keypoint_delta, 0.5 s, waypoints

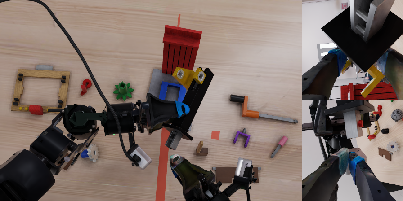R 43 714 136, -58 26 77, 15 97 -21, 0. L 64 726 233, 99 5 12, -6 99 8, 34. Camera 909, 0 94 33, 100 0 0

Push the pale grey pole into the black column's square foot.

R489529509517480515515480518 L500500499502466498498533504
